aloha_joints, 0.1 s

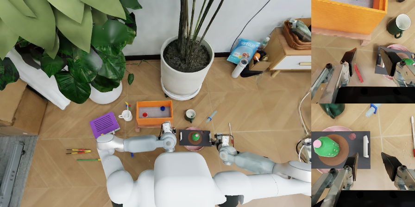R joints -20 5 -69 118 93 2 35, 318 -378 190, 50 -5 -86, -9 -100 0, 44. L joints 10 -64 56 -116 -111 -5 -86, 395 -35 283, 50 -11 -86, 6 -99 16, 43. Camera 44 59 1506, 41 0 -91, -5 -100 -2
[0.182, -1.120, 0.982, -2.026, -1.935, -0.086, -1.493, 0.43, -0.351, 0.093, -1.199, 2.056, 1.629, 0.037, 0.611, 0.44]

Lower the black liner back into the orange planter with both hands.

[0.155, -1.175, 1.076, -1.978, -1.927, -0.123, -1.463, 0.44, -0.351, 0.093, -1.199, 2.056, 1.629, 0.037, 0.611, 0.44]
